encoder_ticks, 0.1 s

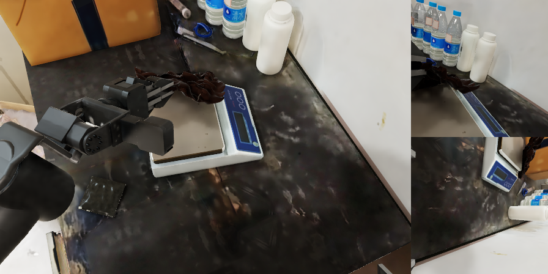R joints 54 -8 -41 -159 -23 48 31, 260 -330 134, 79 21 -57, 26 -97 1, 107. L joints -40 37 -45 -106 -26 14 -37, 576 41 192, 67 -61 -43, -51 5 -86, 10. Camera 154 0 742, 49 -4 -87, -9 -100 0
2657,1953,1580,241,1791,2592,2396,107,1599,2475,1537,847,1747,2212,1625,10

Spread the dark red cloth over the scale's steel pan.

2657,1953,1580,241,1791,2592,2396,107,1657,2507,1535,799,1724,2215,1678,0
